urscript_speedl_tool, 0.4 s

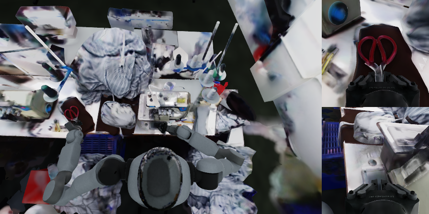R -35 1327 311, -69 64 34, 29 -18 94, 9. L -679 1319 346, -40 71 58, 82 0 57, 22. Camera 1348, 1 94 33, 100 -1 0

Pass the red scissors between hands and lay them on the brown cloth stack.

speedl(in_tool([-0.035, 0.020, -0.106, 0.25, -0.13, -0.19]), a=5) # right
rq_move(207) # right
speedl(in_tool([-0.003, 0.033, 0.003, 0.01, 0.00, 0.00]), a=5) # left
rq_move(255) # left
